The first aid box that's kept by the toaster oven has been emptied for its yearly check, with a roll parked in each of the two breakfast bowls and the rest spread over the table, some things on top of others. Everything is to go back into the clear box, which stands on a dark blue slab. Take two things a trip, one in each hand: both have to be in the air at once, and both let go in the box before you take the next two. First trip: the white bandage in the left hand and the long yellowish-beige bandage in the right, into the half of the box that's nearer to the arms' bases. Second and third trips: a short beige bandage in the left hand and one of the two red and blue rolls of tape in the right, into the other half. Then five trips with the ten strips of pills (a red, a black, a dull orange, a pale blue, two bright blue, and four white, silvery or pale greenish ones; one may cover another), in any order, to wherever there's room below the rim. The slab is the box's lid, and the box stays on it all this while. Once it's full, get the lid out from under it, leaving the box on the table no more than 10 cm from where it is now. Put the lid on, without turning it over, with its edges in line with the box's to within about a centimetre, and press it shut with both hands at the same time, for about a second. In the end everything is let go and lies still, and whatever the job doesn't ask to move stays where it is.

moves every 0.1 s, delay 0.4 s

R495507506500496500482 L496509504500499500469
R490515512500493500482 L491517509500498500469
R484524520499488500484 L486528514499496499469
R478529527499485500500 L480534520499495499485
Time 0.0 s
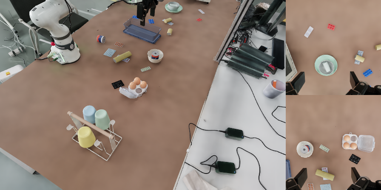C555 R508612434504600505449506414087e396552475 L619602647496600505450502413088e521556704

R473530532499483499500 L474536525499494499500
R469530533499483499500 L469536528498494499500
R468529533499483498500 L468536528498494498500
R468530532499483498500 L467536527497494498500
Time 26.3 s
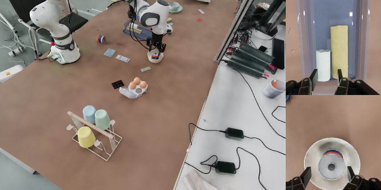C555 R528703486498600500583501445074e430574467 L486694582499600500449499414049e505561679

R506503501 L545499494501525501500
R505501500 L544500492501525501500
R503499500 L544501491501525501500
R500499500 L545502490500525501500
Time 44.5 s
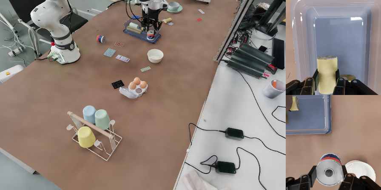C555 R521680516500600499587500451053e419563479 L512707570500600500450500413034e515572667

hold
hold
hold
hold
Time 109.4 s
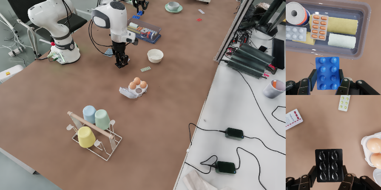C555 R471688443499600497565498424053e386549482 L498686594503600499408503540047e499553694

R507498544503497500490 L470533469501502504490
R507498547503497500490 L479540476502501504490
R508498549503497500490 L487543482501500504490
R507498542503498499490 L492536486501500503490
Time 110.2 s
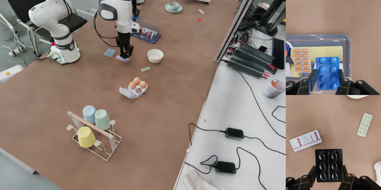C555 R476689463499600497572498431053e386549486 L483695582503600501413502550047e506562678

R514496548504497499490 L494514491
R513497542504498500490 L494511491
R514498546504497500490 L494511491
R515499550504497501490 L494511492
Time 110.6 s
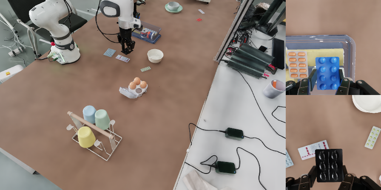C555 R477689474499600497575498434053e386549488 L483700581502600502413501549047e508565674

R513501543504497501490 L494511493
R514502547504497502490 L496509495499500502514
R515504549504496502490 L497505497499500501510
R514504542504497502490 L499501499500500500510
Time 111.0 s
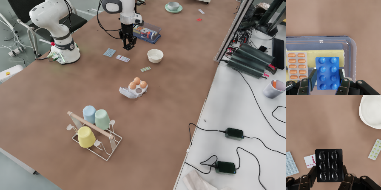C555 R480688484501600496578497437053e386549489 L483701580501600501413501549047e508565673

R515505545503496502490 L502483501500500499507
R516505547503495502490 L504467502
R514504540503496502490 L504466504
R514504542503496502490 L514461515501497499508
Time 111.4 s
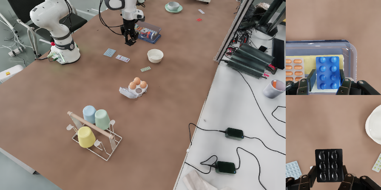C555 R483687495502600497580497441053e387550490 L481704579499600500413499550054e509567670

R514504542503496502490 L524460524502493500508
R514504542502497502490 L530462530502492501507
R514505544502496503490 L537472537502492500500
R514505545502496503490 L541482543502492500500
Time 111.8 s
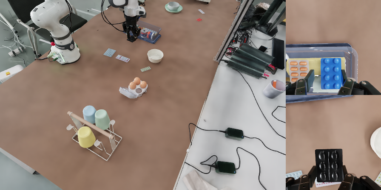C555 R486687505502600498583497445053e391550490 L482700576500600499413501549057e509566672

R514505545503496503490 L540489546502492500500
R513506546503498503490 L540493546502492501500
R511506546503499503490 L541493544501492501500
R510506545503500503490 L540494542500492500500
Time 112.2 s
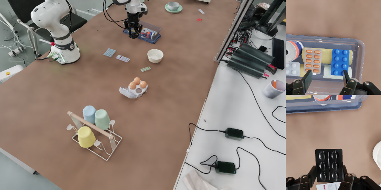C555 R488687515502600497586497448053e394551490 L490691578500600498409501541064e508562678

R509506549502500503490 L540494541500492500500
R509506553502500503490 L540494541500492500500
R509506557502500503490 L540493540500492500500
R510506559502500503490 L541493540499492500500
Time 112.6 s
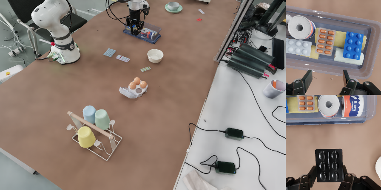C555 R491687527502600498587497451053e400553489 L504691587500600500405500530064e508558685

R510507559502500503490 L541493540499491500500
R510508558502501503490 L540493540499491500500
R510513557502501503490 L540494540499491500500
R510518556502501503490 L540494540499491500500
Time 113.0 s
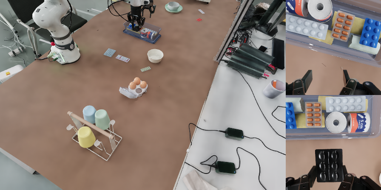C555 R493686538502600498587497451053e405555490 L515691593500600501402500522064e508556689

R510522554502501503490 L538494539499492500500
R509530544501501503490 L539494539499492500500
R508537535501501504490 L538494539499491500500
R507541528500500504490 L537494538499491500500
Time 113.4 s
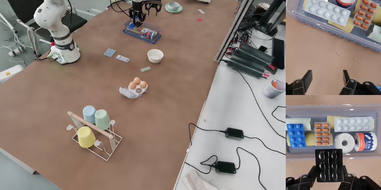C555 R495686553503600499587497451053e411559493 L528691600500600501401500512064e507554693

R506540520500500503490 L537494538499491500500
R505537516 L536494538499491500500
R504533513 L534494537499491501500
R504525512 L534494537499491501500
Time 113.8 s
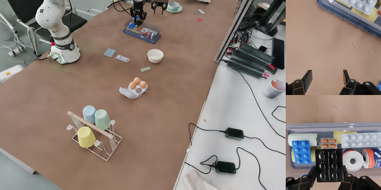C555 R496691564502600499587498451053e419564496 L541691607500600501400500502064e508554696

R503518510 L535493537499491501500
R503513510 L533493535499492501500
R503511509 L534493534499492501500
R502511509 L535493533498492501500
